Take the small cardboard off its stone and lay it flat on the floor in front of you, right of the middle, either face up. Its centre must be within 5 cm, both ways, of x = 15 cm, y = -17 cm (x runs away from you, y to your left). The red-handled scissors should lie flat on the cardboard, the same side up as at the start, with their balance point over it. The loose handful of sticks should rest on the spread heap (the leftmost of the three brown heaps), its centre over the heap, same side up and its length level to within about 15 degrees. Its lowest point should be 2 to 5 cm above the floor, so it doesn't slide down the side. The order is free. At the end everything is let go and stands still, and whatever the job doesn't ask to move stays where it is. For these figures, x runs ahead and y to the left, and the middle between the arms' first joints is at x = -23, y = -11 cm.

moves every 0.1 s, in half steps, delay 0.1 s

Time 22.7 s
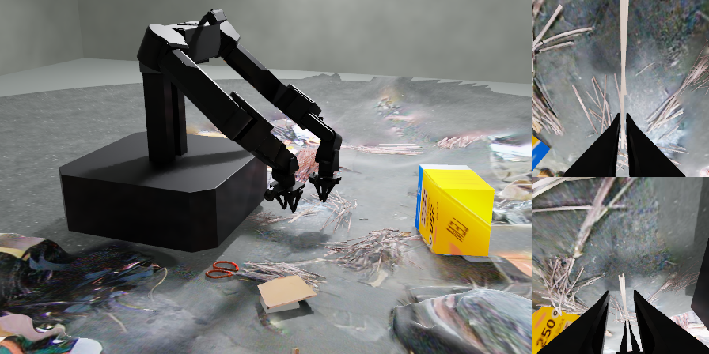C520 R520684678510599512424500565035e481583626 L553696726492598484418502557009e527608786

R489478458 L513502557499488498492
R487478463e471484467 L511500551499488498492
R478476465e466482466 L515498552497486495492
R476472450 L517500569499484496492
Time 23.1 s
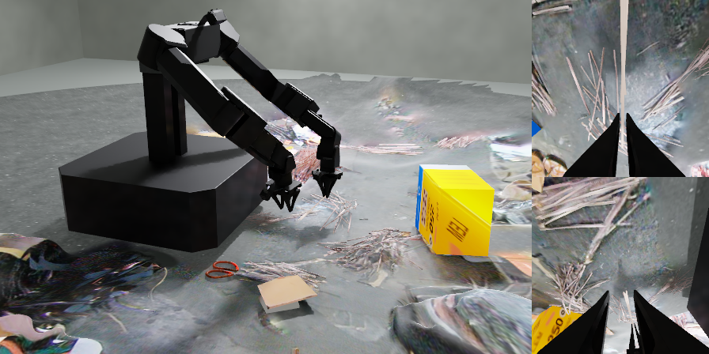C520 R516680669510599512423500564035e476579619 L557697737498599484413506548009e525608796

R487480457 L512504561502488499492
R500488485 L512502555501488498492
R501494513 L516500554497486495492
R500496516 L518502573499484496492
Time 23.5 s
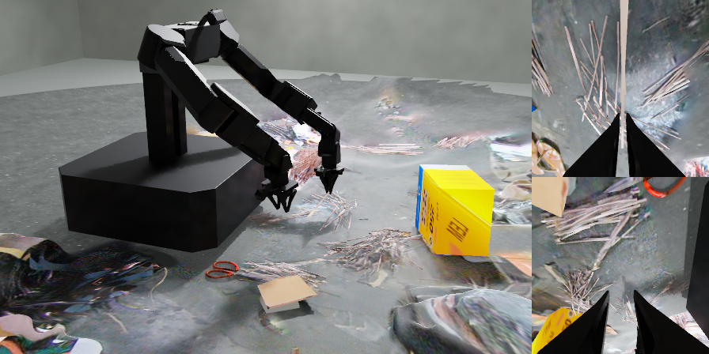C520 R514677660511599511425500566035e470575614 L561697747503599484409509540009e523608804

R501496513 L511504565503488497492
R501498511 L513502553501488498492
R503498511 L515500552497486495492
R503498511 L519500569499482496492
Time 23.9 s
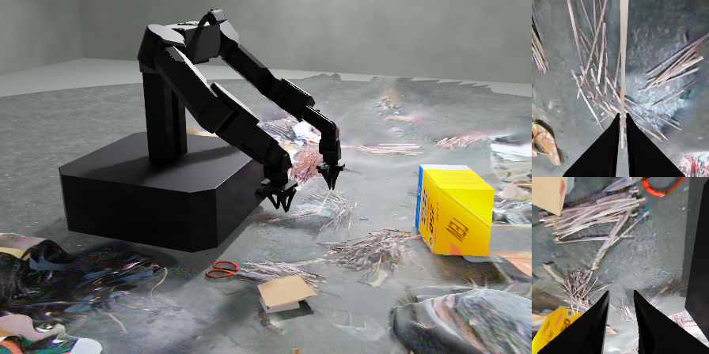C520 R514677661510599512424500565035e470575614 L565697759508599486406512532009e521607812

R502498509 L511502567502486499492
R501498502 L508502548501490498492
L509502536499490498492
L506504541500490500492
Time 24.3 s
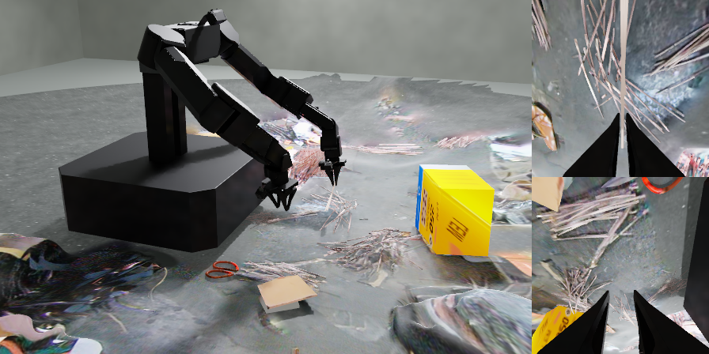C520 R514676662511599513424500565035e471575614 L569697768512598486404516525009e519605817

L505504545500490500492
L506504539501492498492
L501504534502494501492
L500504529502494501492
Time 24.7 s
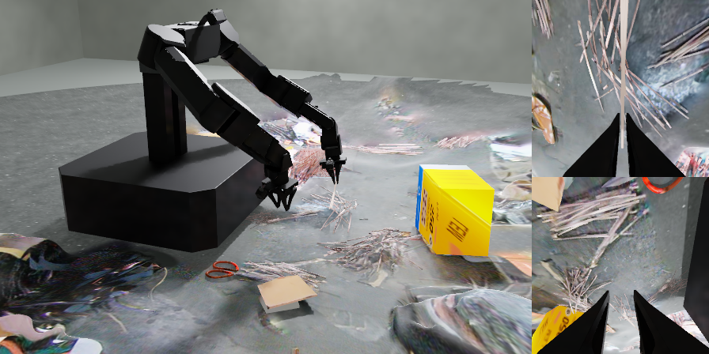C520 R514676662511599513424500565035e471575614 L571697773515598486404517521009e518605820

L503504528500494500492
L502504530500494500492
L501504534502492501492
L499504527502494501492
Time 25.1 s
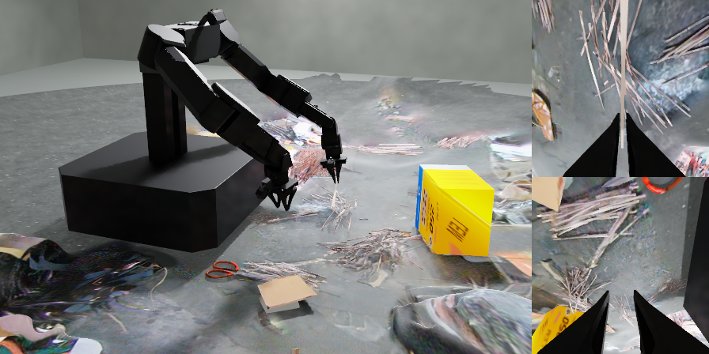C520 R514676662511599513424500565035e471575614 L572697775516598486403518519009e518604821

L497504520
L496504514
L496504514
L496504514
L496504514
L497502512
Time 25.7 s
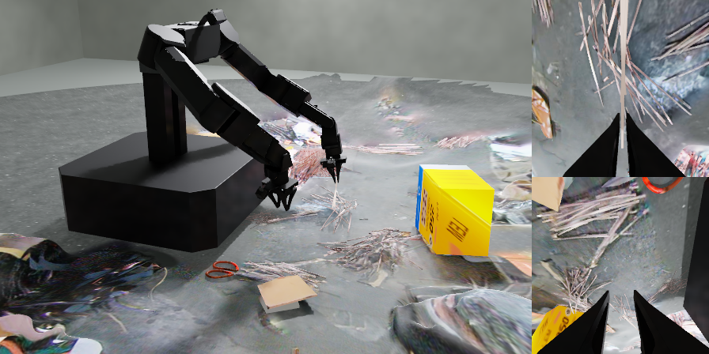C520 R514676662511599513424500565035e471575614 L572697777516598487403518518009e518604821

L500500508
hold
hold
hold
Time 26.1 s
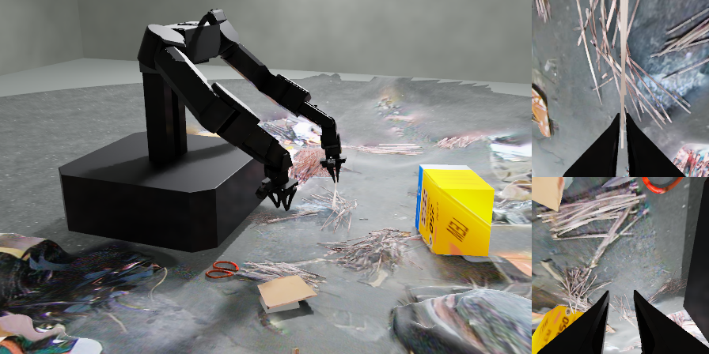C520 R514676662511599513424500565035e471575614 L571697778516598487403518517009e517604822

hold
L502510501
L504520501
L503528503
L500528494502500501492
L499522489
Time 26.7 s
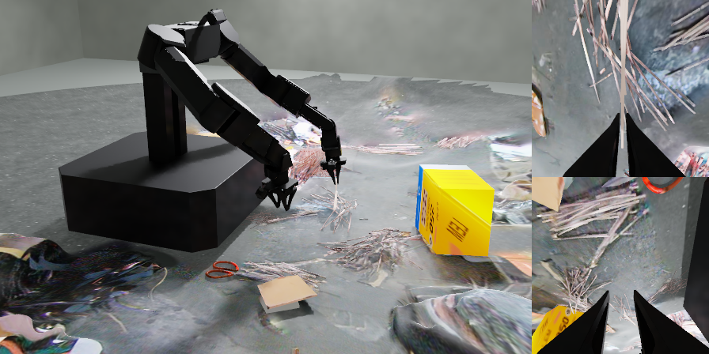C520 R514676662511599513424500565035e471575614 L572701781516598488403518515009e518605821

L500518492
L500512494
L500512492
L502514486
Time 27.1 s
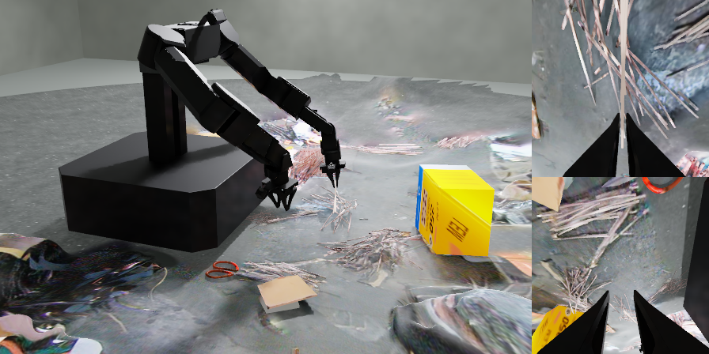C520 R514676662511599513424500565035e471575614 L571704781516598488402517514009e518606818

L501516488
L503508488
L505500489
L508498488
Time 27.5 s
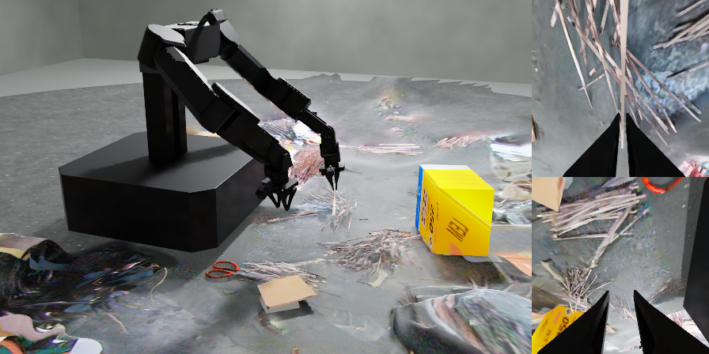C520 R514676662511599513424500565035e471575614 L571707781515598488402517514009e518607817

L508496486
L506498487
L506496485
L506496487
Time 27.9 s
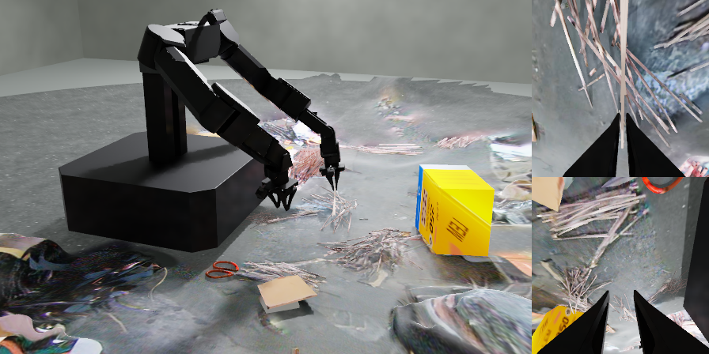C520 R514676662511599513424500565035e471575614 L571707781515598488402517514009e518607817

L504498493
L501498496
hold
hold
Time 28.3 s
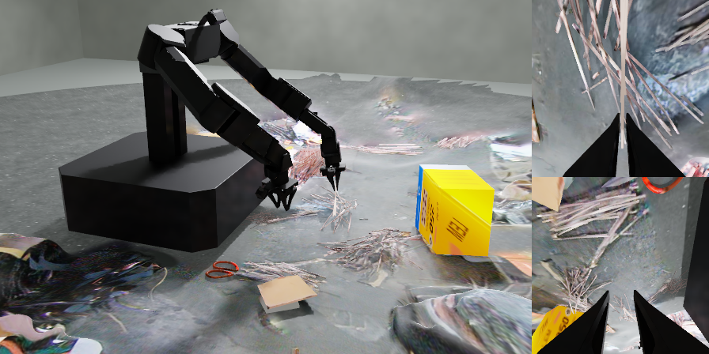C520 R514676662511599513424500565035e471575614 L572706780516598488403517515009e519607816

L500500500499500502518
L500500500499500502518
L502500501500500500515
hold
hold
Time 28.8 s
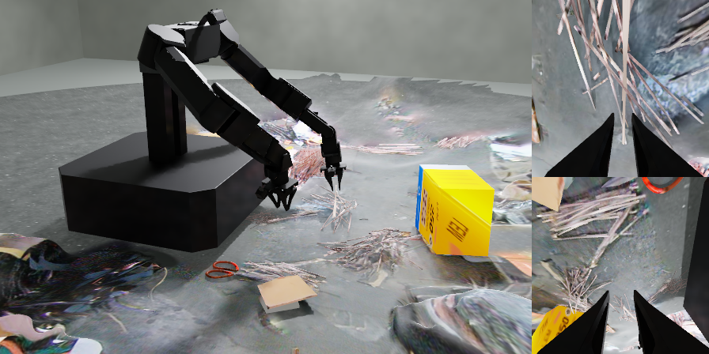C520 R514676662511599513424500565035e471575614 L572706780515598488403517515024e519607816

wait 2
L498488501
L495476503
L493452502
L495430511
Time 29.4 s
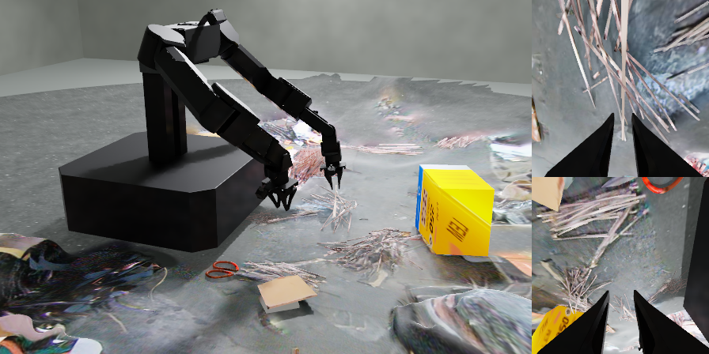C520 R514676662511599513424500565035e471575614 L572704780515598489403516515024e518606818

L490418520
L486414521
L489410518
L489408518
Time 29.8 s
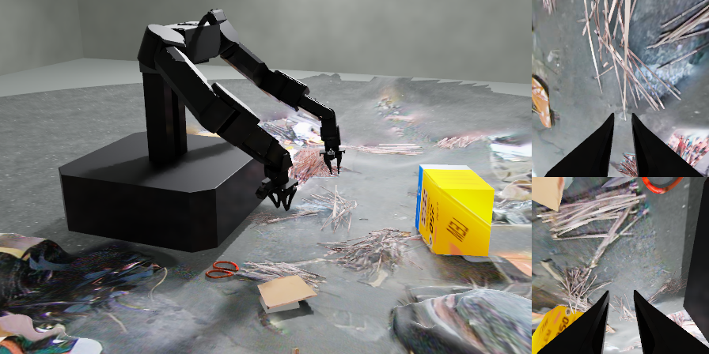C520 R514676662511599513424500565035e471575614 L570688784515598489402516515024e515600829

L492444508
L495480503
L490502497
L490502497
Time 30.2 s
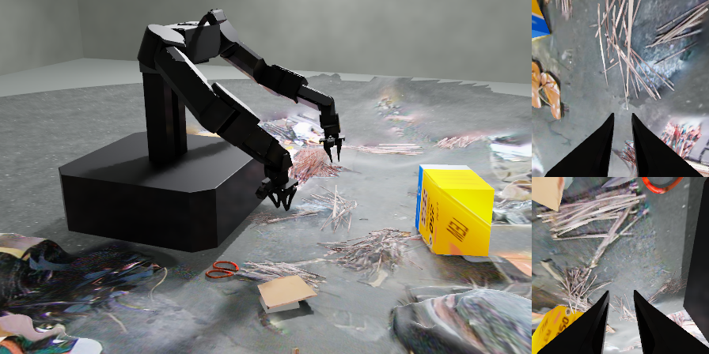C520 R514676662511599513424500565035e471575614 L571678787516598488403518514024e513596835

L490502497
L490502497
L492502500
hold
hold
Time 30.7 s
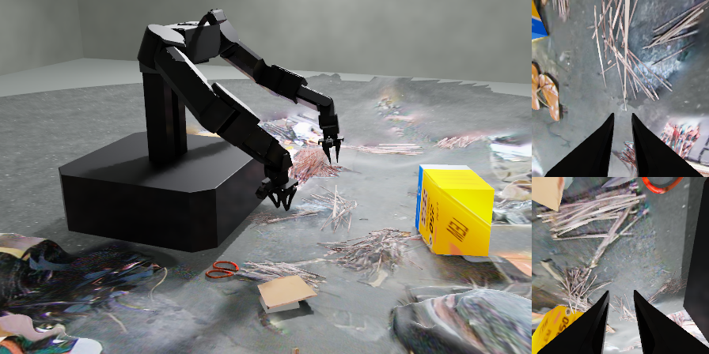C520 R514676662511599513424500565035e471575614 L569679786515598488403517515024e513596835

hold
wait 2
R495502495505508497500
R493504488509516496500
R484506475514526495500
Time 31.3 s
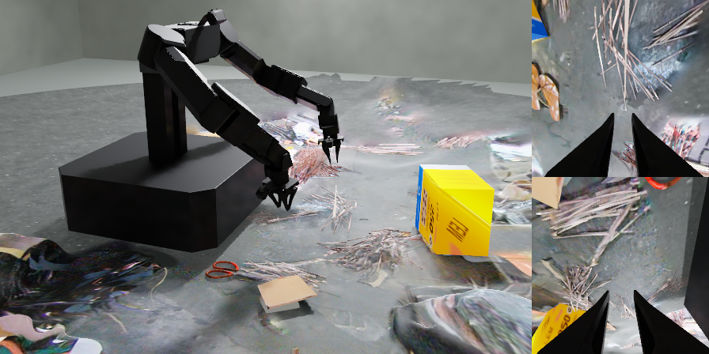C520 R515676662513598514425500566035e470576613 L569679786515598488403517515024e513596835

R477510471518532495500
R475510470520534495500
R479508471520534495500
R481506472521532493505
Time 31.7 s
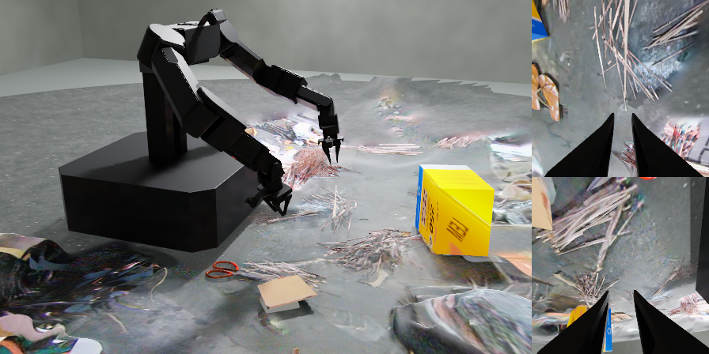C520 R512678657521595523441494581035e461578608 L569679786515598488403517515024e513596835

R481506472519532493505
R477510469518534495500
R479508471521534493500
R481508470519534493500
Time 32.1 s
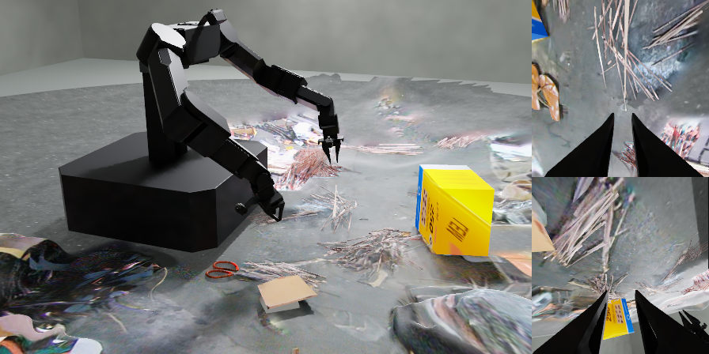C520 R509680652533589530461484591039e451580605 L569679786515598488403517515024e513596835

R481510464518534495500
R481510464518534495505
R482512458516534494505
R481512455516534494500
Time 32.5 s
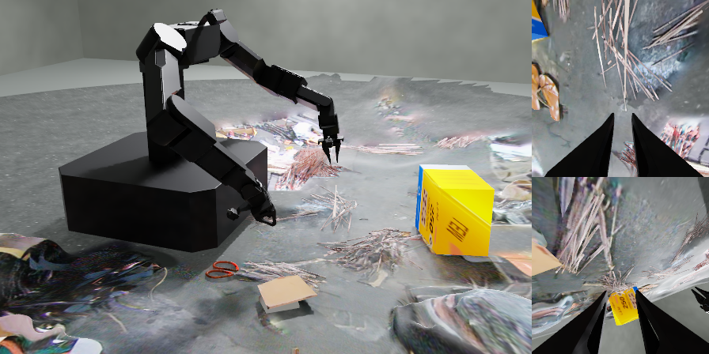C520 R505681646547582534484470594042e441583602 L569679786515598488403517515024e513596835

R481512455516534494500
R480512457516534494500
R480514457516534496500
R481514455516534496500
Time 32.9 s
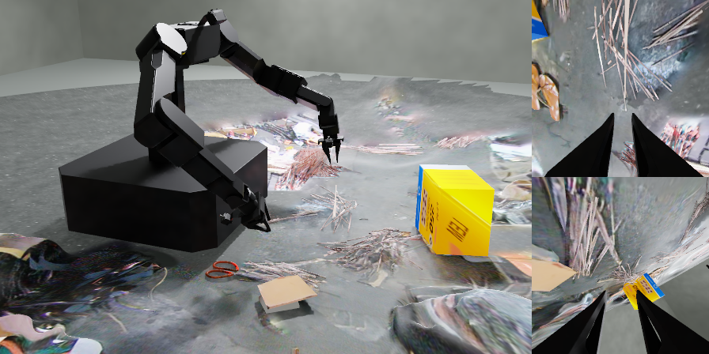C520 R503682641558575533501459591043e435584602 L569679786515598488403517515024e513596835

R481512455516534494500
R480512453516536494505
R477514454516534494505
R479516455516534494500
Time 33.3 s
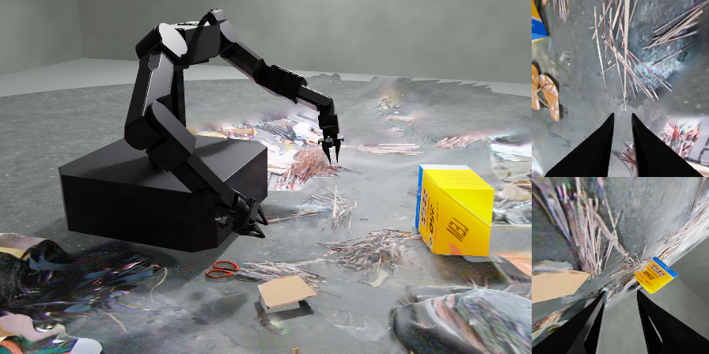C520 R499684635570566527521444580046e429587602 L569679786515598488403517515024e513596835

R479516455516534496500
R478518457516534496500
R478518457516534494500
R478520459516534496500
